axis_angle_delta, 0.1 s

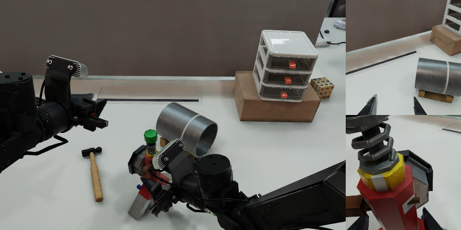R 370 46 95, 61 75 -26, 78 -63 -1, 53. L 427 163 259, 87 -43 -26, -44 -90 0, 35. Camera -43 1 606, 77 0 -63, 0 -100 0

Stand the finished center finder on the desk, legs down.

right position: -1.0 -1.6 0.5; rotation: 0.53 -0.37 -0.77 0.2; gripper: 5.5
left position: 0.0 0.0 0.0; rotation: 0.04 0.77 0.64 0.1; gripper: 3.6
